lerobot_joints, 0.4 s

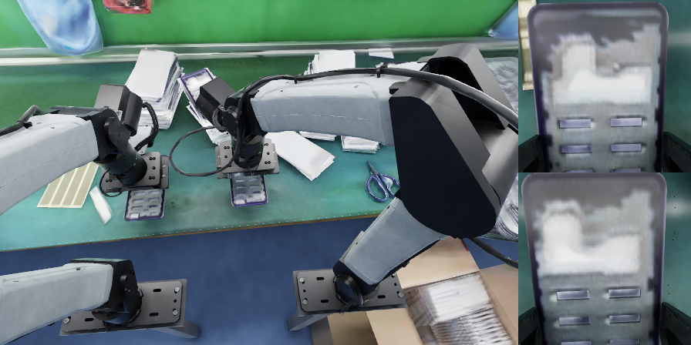R joints 42 92 59 -47 9 38, 247 -23 63, 24 0 -97, 5 -100 1, 75. L joints -6 70 39 -45 -3 -8, 230 194 57, 26 2 -97, 4 -100 -1, 75. Camera -91 -5 562, 55 -8 -83, -8 -100 4
{"right_j1.pos": 42.3, "right_j2.pos": 91.7, "right_j3.pos": 58.8, "right_j4.pos": -47.0, "right_j5.pos": 9.2, "right_j6.pos": 38.4, "right_grip.pos": 77, "left_j1.pos": -6.0, "left_j2.pos": 69.8, "left_j3.pos": 38.8, "left_j4.pos": -44.5, "left_j5.pos": -2.8, "left_j6.pos": -7.9, "left_grip.pos": 77}

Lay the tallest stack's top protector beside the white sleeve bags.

{"right_j1.pos": 44.6, "right_j2.pos": 93.8, "right_j3.pos": 53.9, "right_j4.pos": -39.3, "right_j5.pos": 9.6, "right_j6.pos": 41.3, "right_grip.pos": 71, "left_j1.pos": -6.7, "left_j2.pos": 71.2, "left_j3.pos": 33.2, "left_j4.pos": -36.7, "left_j5.pos": -2.7, "left_j6.pos": -9.1, "left_grip.pos": 72}
